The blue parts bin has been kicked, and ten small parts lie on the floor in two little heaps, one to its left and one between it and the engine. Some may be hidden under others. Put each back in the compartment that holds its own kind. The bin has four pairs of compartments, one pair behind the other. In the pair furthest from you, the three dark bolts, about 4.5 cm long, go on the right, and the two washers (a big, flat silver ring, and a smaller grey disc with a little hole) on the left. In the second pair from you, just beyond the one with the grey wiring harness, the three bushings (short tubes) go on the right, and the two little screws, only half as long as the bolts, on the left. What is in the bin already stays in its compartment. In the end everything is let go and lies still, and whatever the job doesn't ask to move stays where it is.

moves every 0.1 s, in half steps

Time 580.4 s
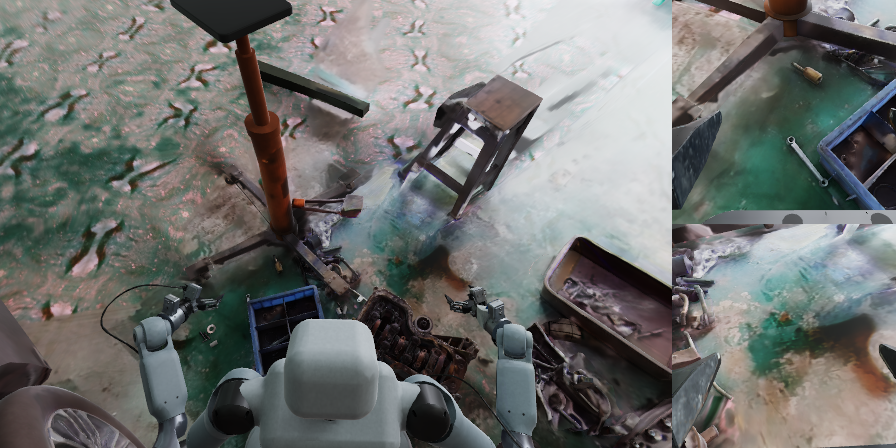C558 R619811376472558577593496536102e619771230 L391817380530561574593500463102e403792241

L492516493496490496500
L485530483494480492500
L470564464491466489475
L455588451491458487475
L450608441483456483460
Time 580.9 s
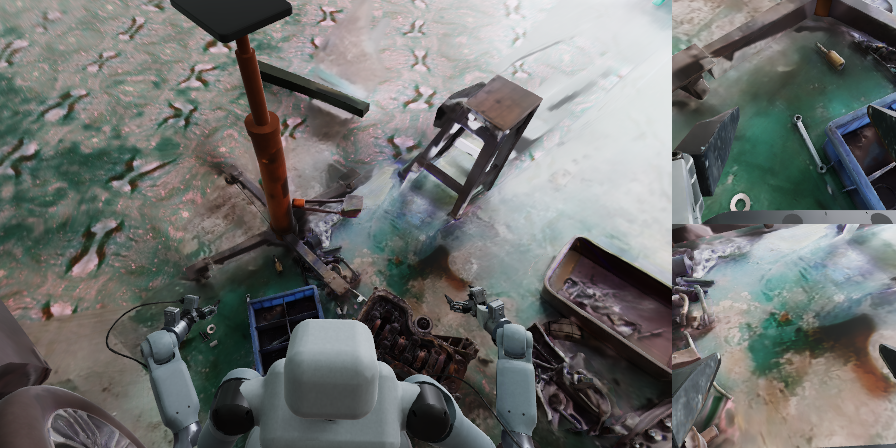C558 R619811376472558577593496536102e619771230 L385829374518563575598491484082e413797237

L446614439477456483460e480456441
L446620439465458486460
L449640427451460487471
L449650425441458490484e339360526
L451658423433456490493e356388577
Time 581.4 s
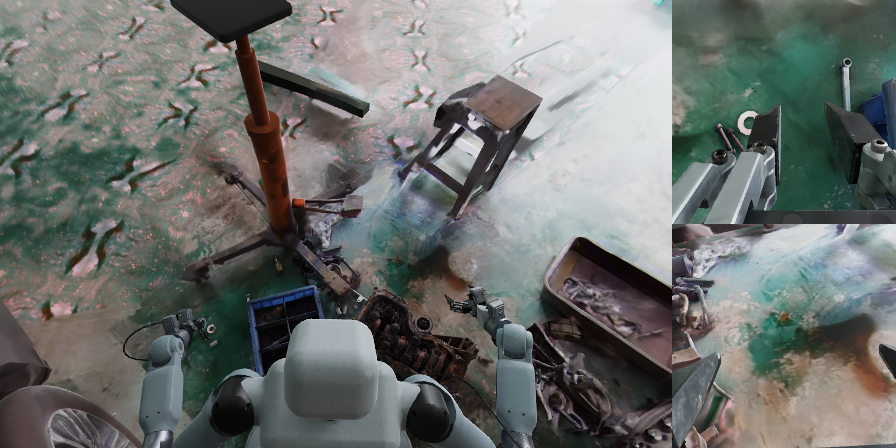C558 R619811376472558577593496536102e619771230 L372856363502580560595479525029e393776229

L454642435436458496500e394434603
L459624448444464499500e435478610
L477580479468478502500
L486552495484486503500
L498526500494494500500e492500527
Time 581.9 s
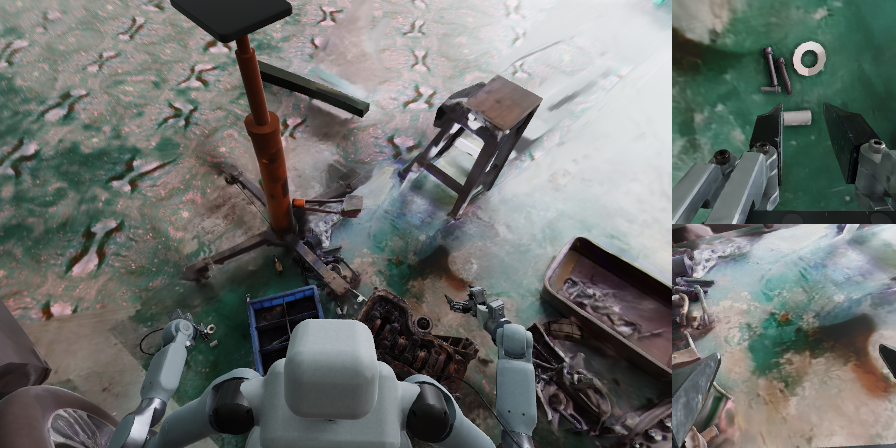C558 R619811376472558577593496536102e619771230 L364882353492596525583493555027e379771249

L500510500e487484515
L494500498
L498504496
hold
hold
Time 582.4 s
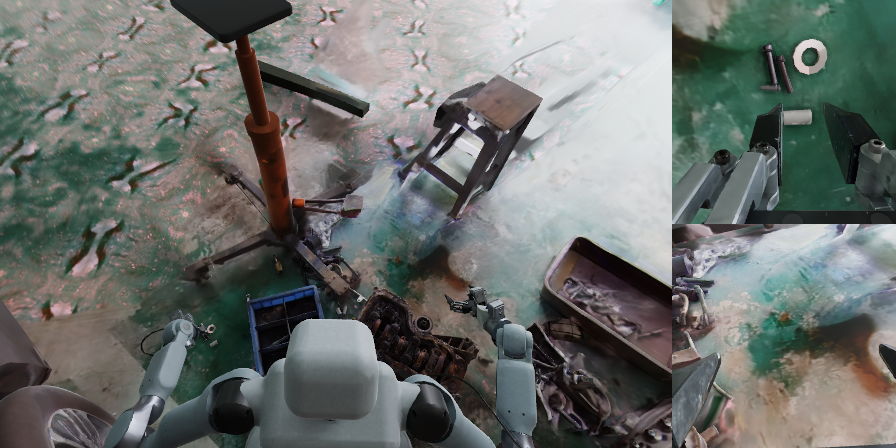C558 R619811376472558577593496536102e619771230 L364882353492596525583493555027e378770251

hold
hold
L510518493494500500518
L519536485488500501518
L533564480486500501513e500516536
L535582478484500501500e503520544
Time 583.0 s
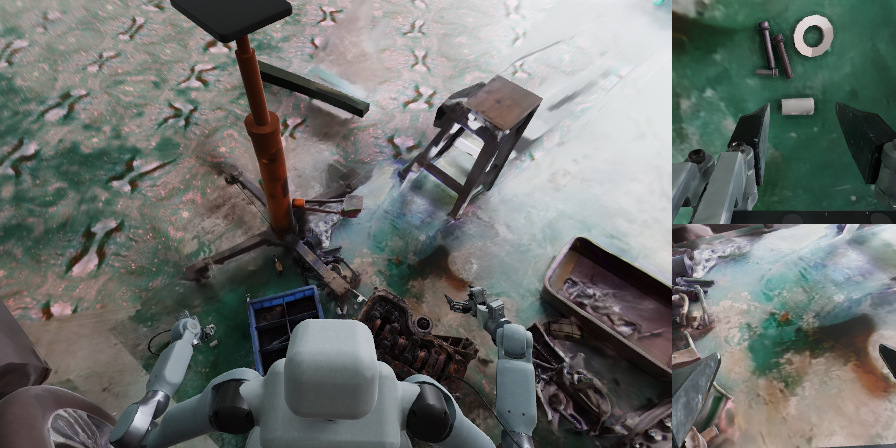C558 R619811376472558577593496536102e619771230 L368891350490598518583498556044e378772255

L521584481488500501500
L511576491494500500500
L504562496e506516534
L500550502e498504536
L492534502
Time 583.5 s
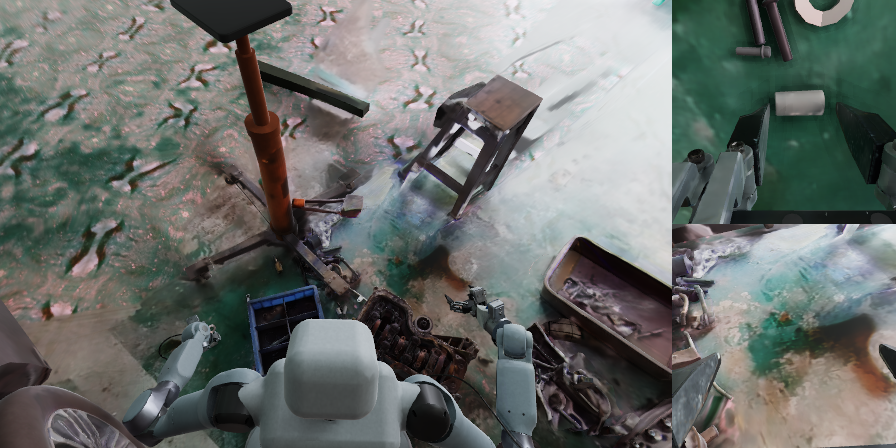C558 R619811376472558577593496536102e619771230 L370907348490599513583501555044e380777263

L494528500
L502520502
L504512500e489486523
L502504502500498500460e485482519
L500504496498500500460
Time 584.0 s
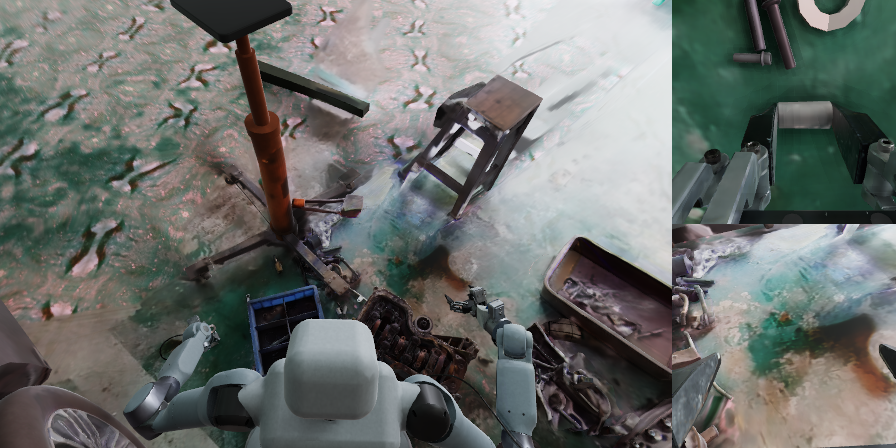C558 R619811376472558577593496536102e619771230 L370910349490599514583501556033e380777267

L502504496498500500467
L502504496498500500469
L502504494500500500469
L502504494500500500469
L502490494
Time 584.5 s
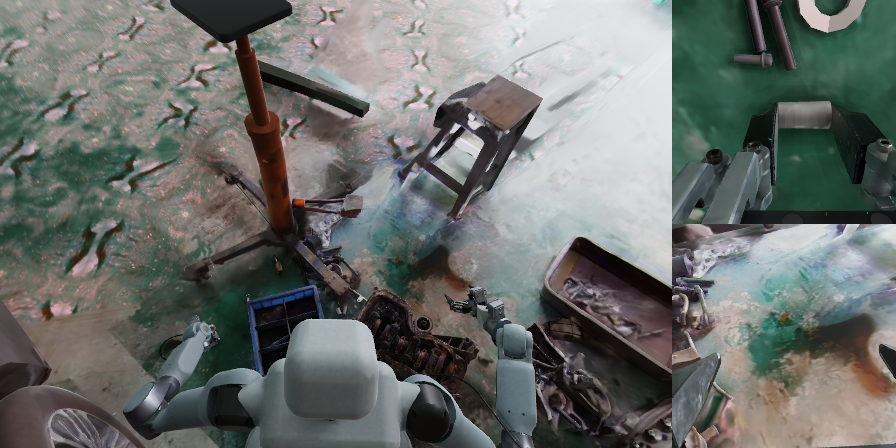C558 R619811376472558577593496536102e619771230 L370910349490599513583501556032e379775267

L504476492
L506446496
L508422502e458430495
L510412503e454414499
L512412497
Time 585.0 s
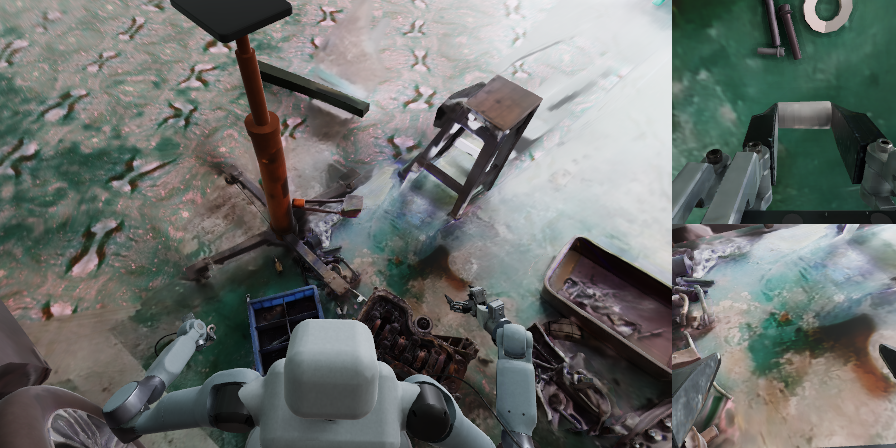C558 R619811376472558577593496536102e619771230 L369895347489599513582502557032e372763265

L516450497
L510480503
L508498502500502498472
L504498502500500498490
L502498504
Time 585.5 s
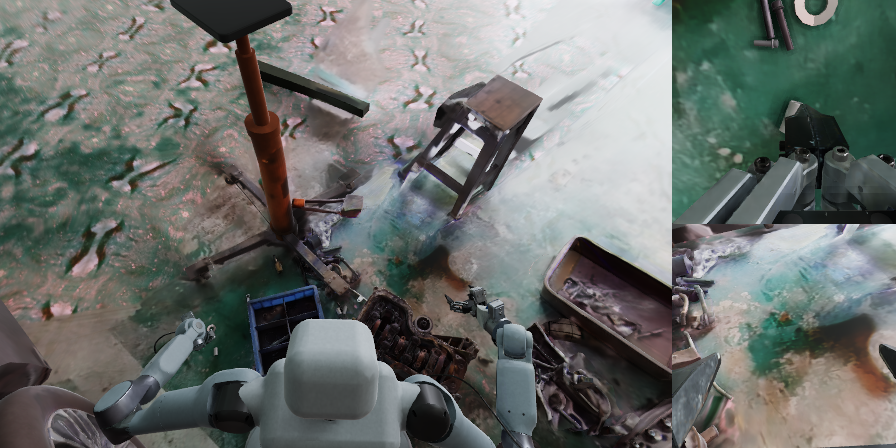C558 R619811376472558577593496536102e619771230 L371891346490599513583501556000e369758265

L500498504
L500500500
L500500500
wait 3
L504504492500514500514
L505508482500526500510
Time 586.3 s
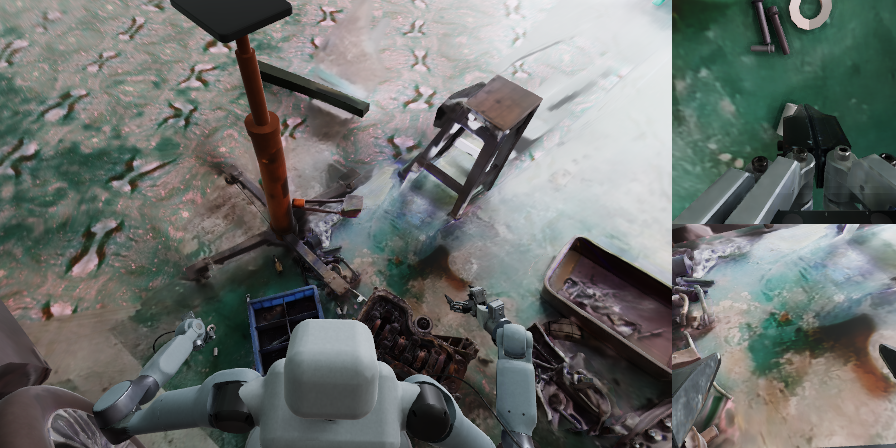C558 R619811376472558577593496536102e619771230 L371891346491598515586501551006e369756265

L512516459496540500528
L519520449496548500521
L515516455498538500514e487464511
L510512469498526500500e491472513
L505504486498514500500
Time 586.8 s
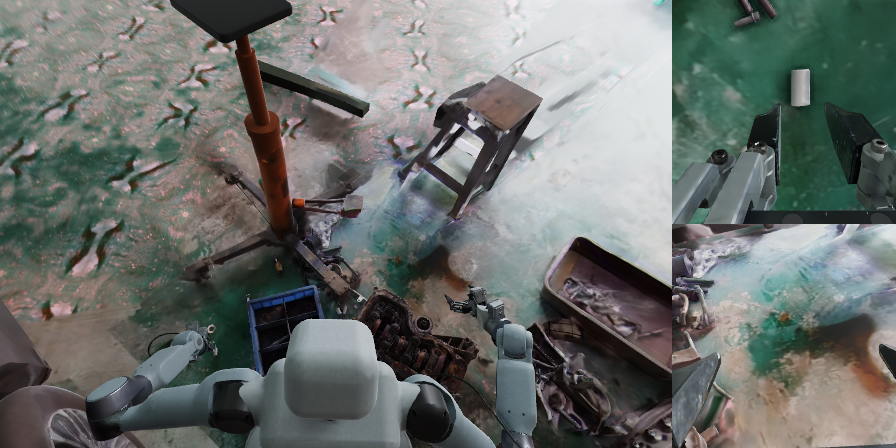C558 R619811376472558577593496536102e619771230 L374894338495599515598502522029e367750266

L504500496
hold
L504500500
L504502500
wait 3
L504532504502496498500
L504564508502494498500
L498572502
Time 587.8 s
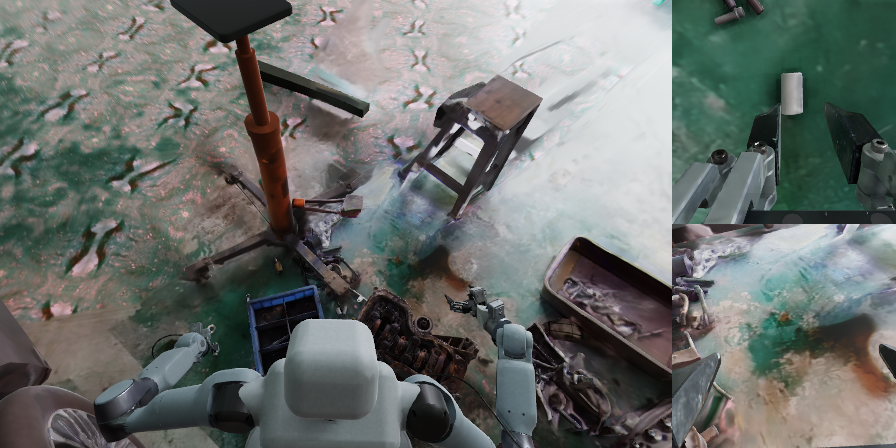C558 R619811376472558577593496536102e619771230 L375900339496599517597500522029e369756266

L490562505
L486542505
L492530500
L492518500e503506516
L496512498e499500516
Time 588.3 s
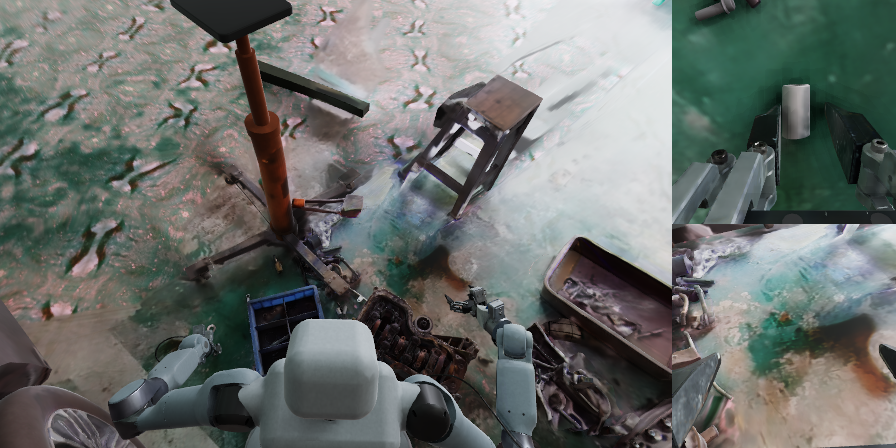C558 R619811376472558577593496536102e619771230 L375910340496599516597500523029e373765267

L492504498498500502472
L494504496498500502472
L496504494498500500481
L498504494500500500486
L496504494500498500486
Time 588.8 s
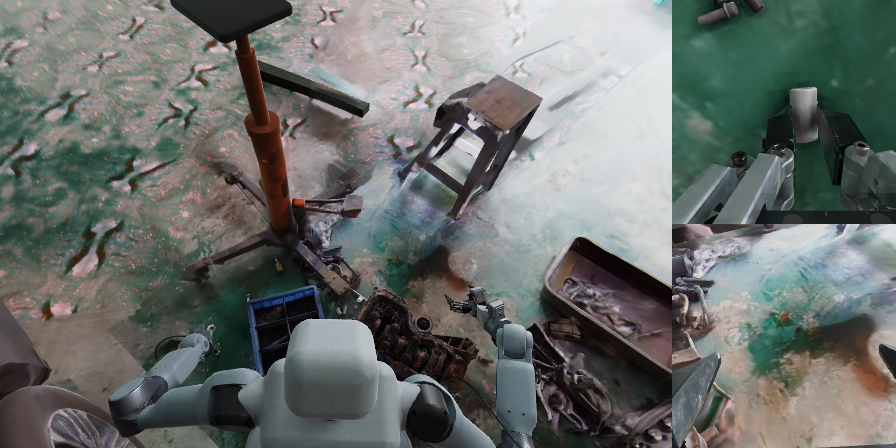C558 R619811376472558577593496536102e619771230 L374910341496599516597500523016e372764268

L496504494500498500486
L498490492
L498476492
L498446494
L500424496
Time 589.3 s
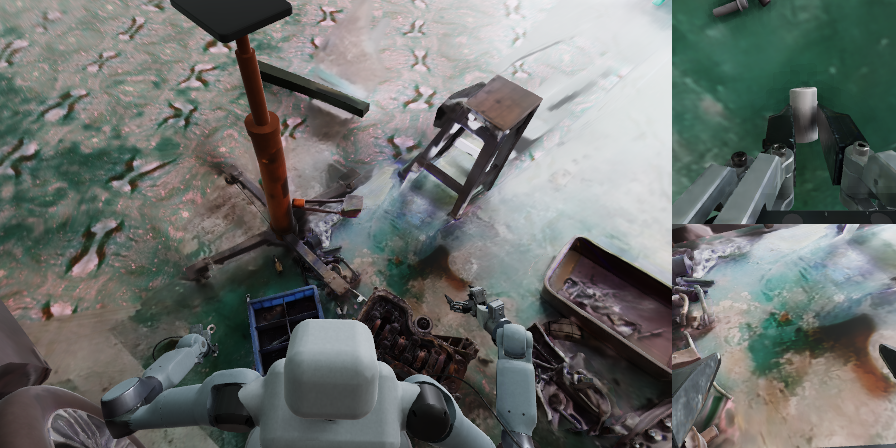C558 R619811376472558577593496536102e619771230 L374904339496599516597500525016e370758268

L502414494
L507414492
L508448496
L506482500
L504500496
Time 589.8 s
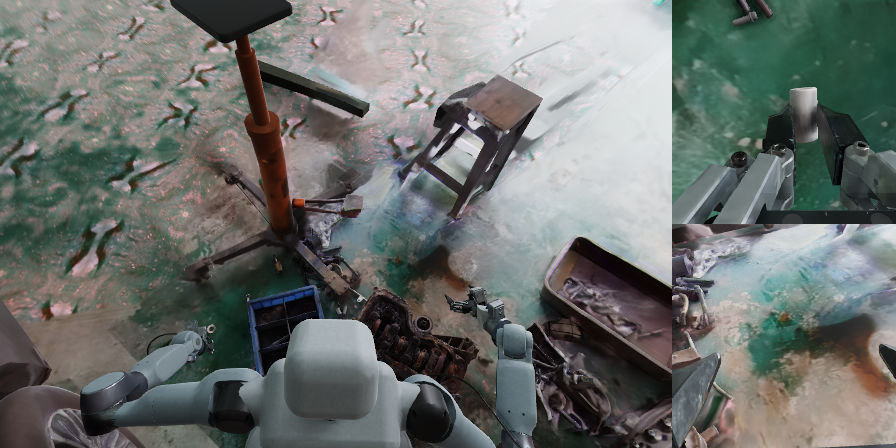C558 R619811376472558577593496536102e619771230 L375891338496599516597500524016e365743269

hold
hold
hold
hold
L516478499498502500490
L532458498498504498490
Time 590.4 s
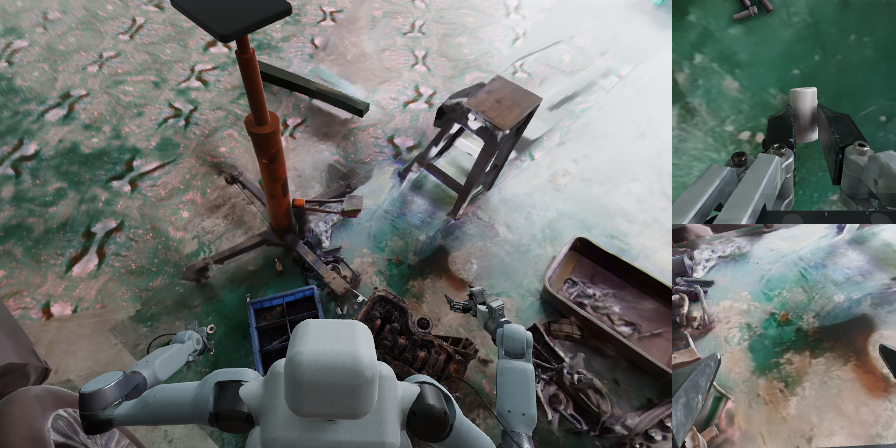C558 R619811376472558577593496536102e619771230 L376888337496599515597500524016e365742269

L576448501500506496490
L606450500498506496490
L636458500498508492490
L639462506500508492490
L645470505500508492490
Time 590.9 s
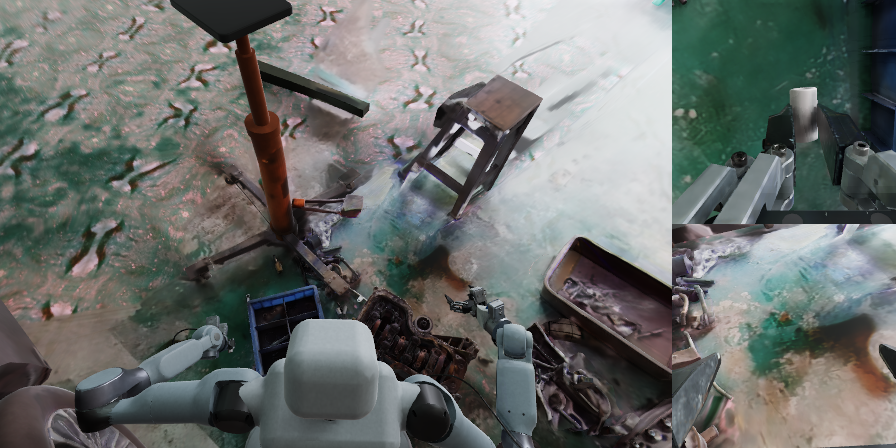C558 R619811376472558577593496536102e619771230 L402878337499599513598498519016e365741270

L647474505500508492490
L645482509500506492490
L643486509500506492490
L645494505500506492490
L643500507500506492490
